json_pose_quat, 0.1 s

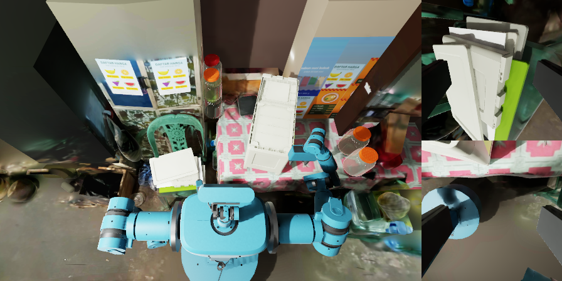R 383 -413 328, -2 1 -100, 1 -100 -1, 72. L 385 142 -88, 67 14 -73, -71 -15 -69, 72. Camera -147 24 1524, 49 3 -87, 2 -100 -2
{"right": {"position": [0.383, -0.413, 0.328], "rotation": [0.003, -1.000, -0.003, 0.010], "gripper": 0.072}, "left": {"position": [0.385, 0.142, -0.088], "rotation": [0.286, -0.720, 0.587, -0.234], "gripper": 0.072}}

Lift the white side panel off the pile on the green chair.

{"right": {"position": [0.384, -0.414, 0.330], "rotation": [0.003, -1.000, -0.004, 0.010]}, "left": {"position": [0.390, 0.134, -0.114], "rotation": [0.290, -0.707, 0.598, -0.242]}}
